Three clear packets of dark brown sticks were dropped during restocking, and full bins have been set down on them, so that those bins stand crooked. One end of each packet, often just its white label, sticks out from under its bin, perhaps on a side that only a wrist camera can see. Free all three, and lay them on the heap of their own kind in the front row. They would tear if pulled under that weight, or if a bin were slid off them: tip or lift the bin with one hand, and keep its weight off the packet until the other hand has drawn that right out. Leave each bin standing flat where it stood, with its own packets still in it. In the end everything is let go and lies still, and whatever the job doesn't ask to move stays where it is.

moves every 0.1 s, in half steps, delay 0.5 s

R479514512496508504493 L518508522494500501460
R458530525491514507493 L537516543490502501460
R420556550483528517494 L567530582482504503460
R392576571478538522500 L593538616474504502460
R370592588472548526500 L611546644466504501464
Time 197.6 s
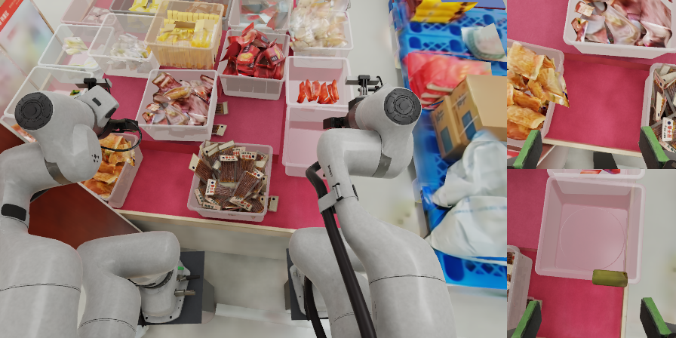C563 R569687378499587549600500502091e557643228 L403684373497587549600500507091e428641225

R361598599467552529500 L617554660462504501473
R357598605463556533500 L616560670458502501482
R354596610463560535500 L614564676458502501491
R352596614461562537500 L612568676458502499500
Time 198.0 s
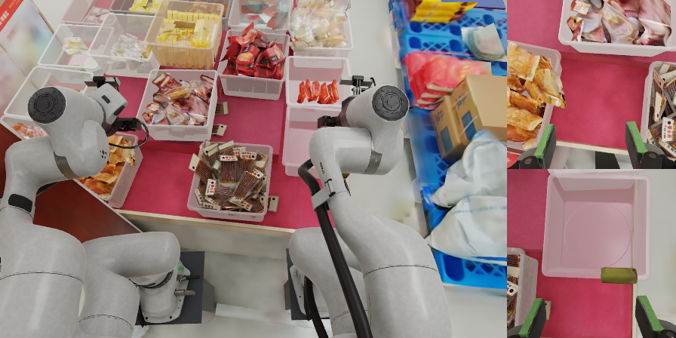C563 R561692381499589545600505492084e556637234 L409687378496590544600502505059e427635233

R350598616461564539500 L606570673460502501500
R352598614459568539500 L600572671460502501500
R354598614458570541500 L594572668462502503500
R354598616459568539500 L588576668463502505500
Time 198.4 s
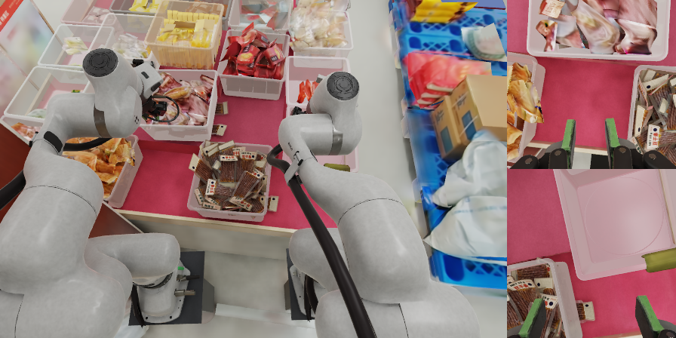C563 R541707392496595532592516464084e553624255 L425695398494596529600505501032e426620260

R354598616461566539500 L586578670465502505500
R352600616461566539500 L582580667467500505500
R348600616461566539500 L581582663467500505500
R346600614463562537500 L563586636473500506500
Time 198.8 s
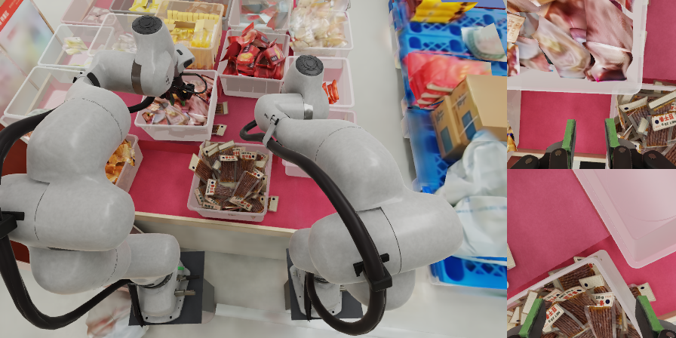C563 R520721404487598516572521434084e551616284 L440707419496599512600505497032e426617295

R342600613465558533500 L549586610482498504500
R343600607467554531500 L528578579490498503500
R345598602469552532500 L512572547494496503500
R369596577476542526500 L502542526
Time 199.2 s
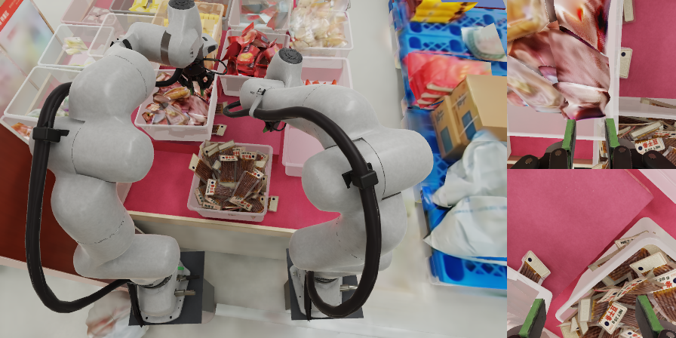C563 R501736417473596505544517412084e550620313 L452719440494600496600506494032e427627326

R395594556482532519500 L499516514
R423586530489520511500 L499494512
R441578511495512508500 L497486510
R459548507498508506500 L497486508
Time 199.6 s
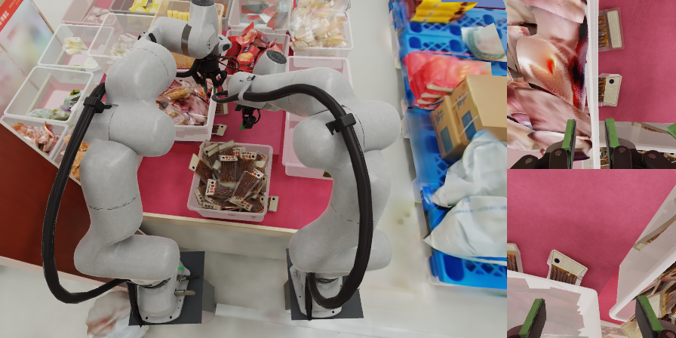C563 R480751430459591499517506402084e547631336 L459734452494599489600505492032e430642345

R471520508498506506500 L498490506
R481500512500506504500 L498492502
R487490515500504504500
R487490511
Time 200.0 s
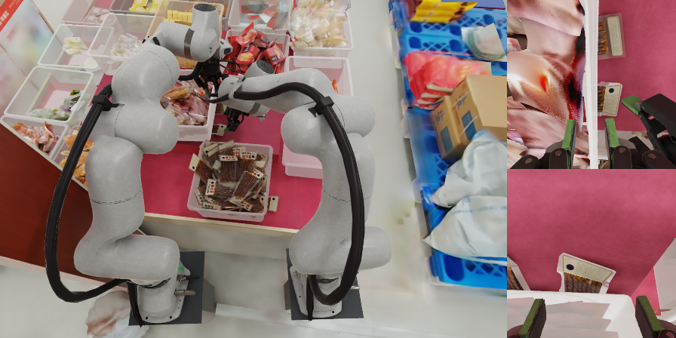C563 R469766434454589498506500400084e543642348 L459737453494599488600505493032e431645348

R489492509
R490494505
R492498503
R494500500
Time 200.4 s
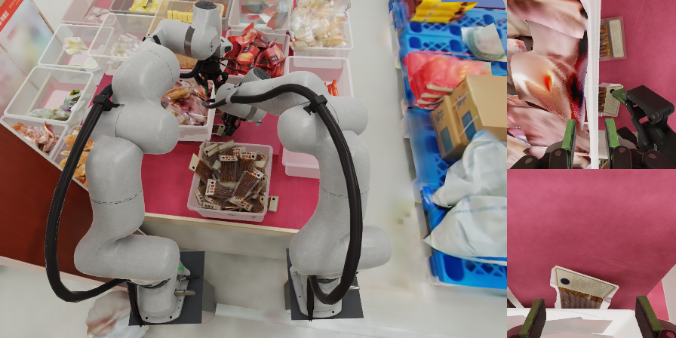C563 R466769434453588498505500400084e542645351 L458736454492599488600507494032e431646348

hold
hold
hold
hold
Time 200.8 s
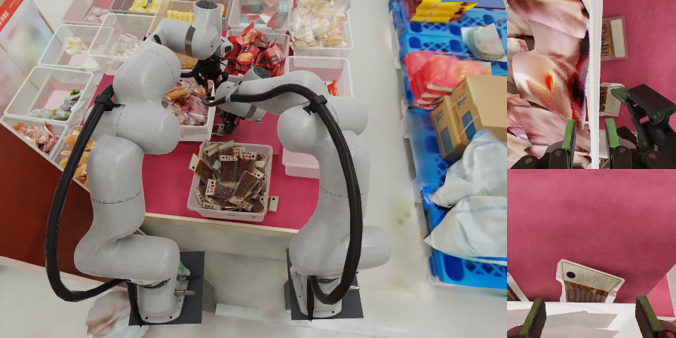C563 R465768435452588499504501400084e542645351 L458736454492599488600508494032e431646348

hold
hold
L502512496
L504526494
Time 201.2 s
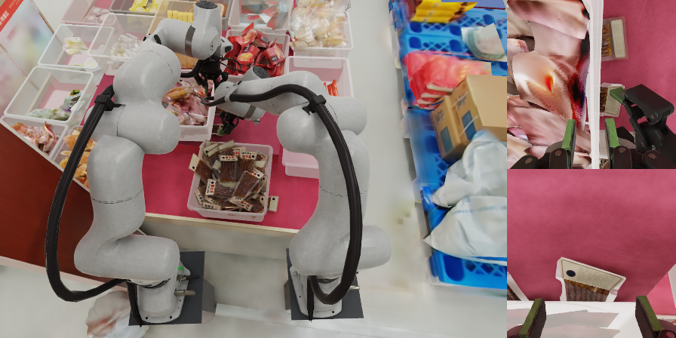C563 R465768435452588498503500400084e542645351 L458736454492599488600508494032e431646348

L503538492500502500495
L501550492502500500495
L500550496502500498487
L498546498504500498491
L498532500504500498494
L498520502
L498506502
L498500504
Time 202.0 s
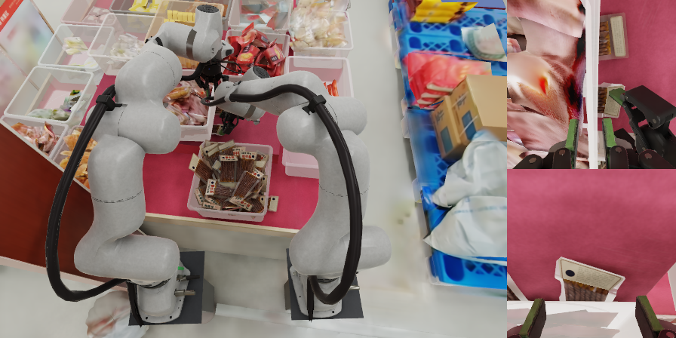C563 R465768435452588498504500400084e542645351 L459741452492599486599508494024e431647349

L498500504506500499482
L498498504506500499482
L498498504504500498486
L498498502504500498494
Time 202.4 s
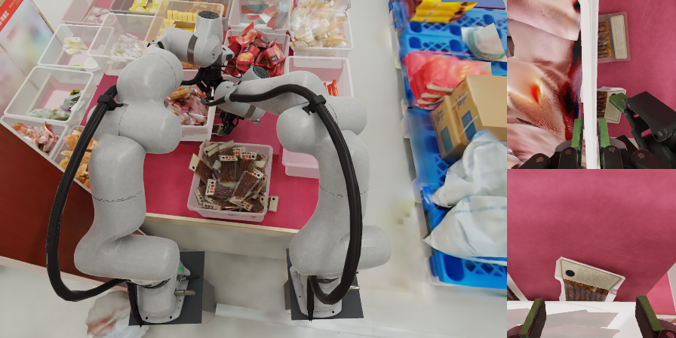C563 R465768435452588498504500400084e542645351 L459744452492599486599507493018e431648349

L496486502504500498494
L494476501504500498493
R492516503500508500500 L490468503
R480532504500518500500 L486462503
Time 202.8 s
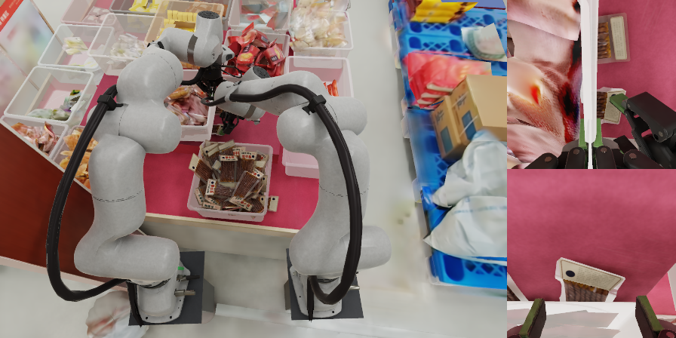C563 R465768435452588498503500400084e542645351 L459744452492599486600507493007e431648349

R467546507500518500500 L478456502
R455558510502518500500 L470448504
R457556510504512498500 L472450502
R461550515504508500500 L476454500
R468542517504506500500 L482458499
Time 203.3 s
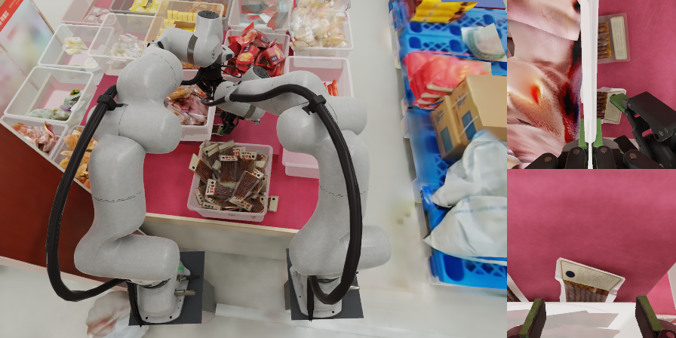C563 R465769435452587498501499400084e541646351 L458744452492599486600507493007e431648349

R474536520 L486460499
R480528518 L488460499
R485520517 L488462499
R489514515 L492470497
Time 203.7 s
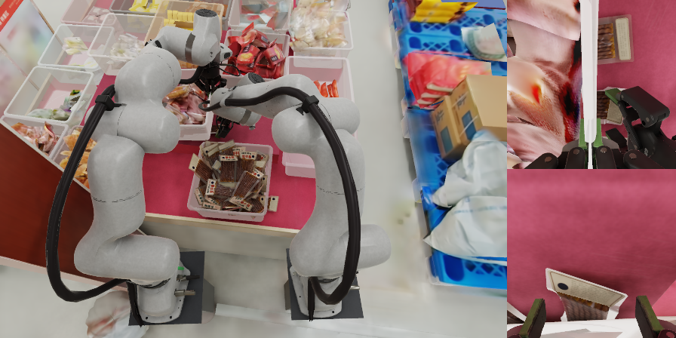C563 R459775434452588500496498400084e538649353 L457743453492599487600508495007e431647349

R491514511 L500480496
R493514509 L507492493
R493514509 L513500493
R493514507 L512504495
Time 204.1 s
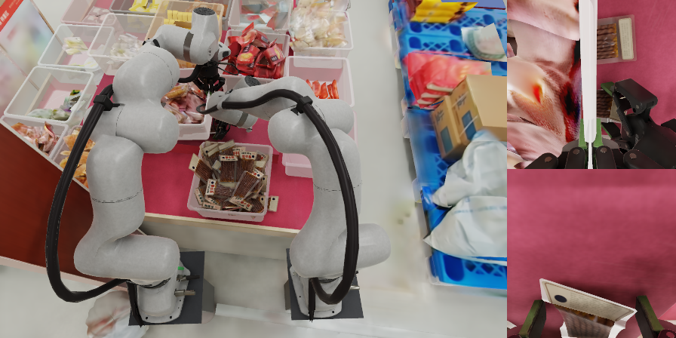C563 R457778435452587501495498400084e537652355 L455740453492599488600507494007e430646348

R496514504 L512506497
R498512500 L510504497
R500512498 L508504499
R502512498 L504504500
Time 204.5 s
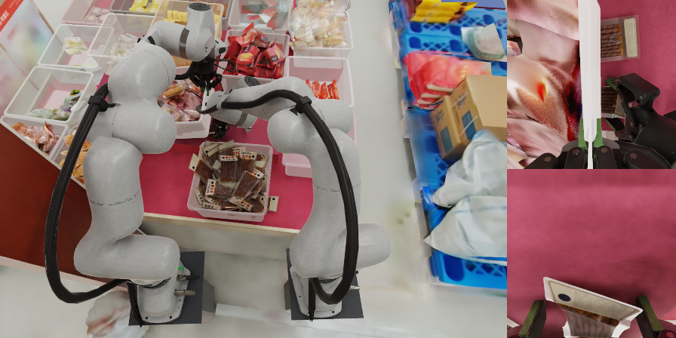C563 R457778436452587502494499400084e536653355 L453737453492599489600507493007e429644347

R502512498
R502512498
R502512496
R502512496
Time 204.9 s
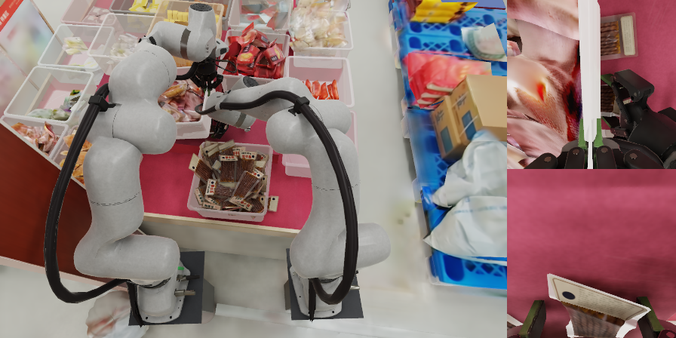C563 R456778437452587503494500400084e536653355 L455737453492599488599507493007e430644347

R502512496
R502512496
R502512496
R502512496
R502512496
R502512496
R502500496
R502486496
R502488496498500498493
R502490496498498498493
R504492494498498498482
R505494490498498498488
R507496491498496498460
R507502489498496498460
R509502487498496498460
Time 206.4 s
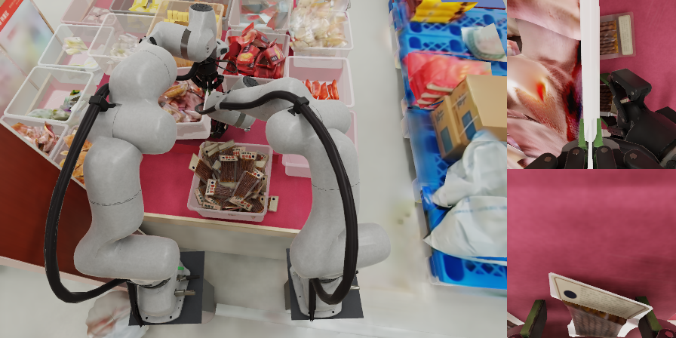C563 R456777438451587504492500400077e535653355 L455737452493599488600507493007e430644347

R509506487498496498460
R521496484498496498460
R534486483498496498460
R552480478
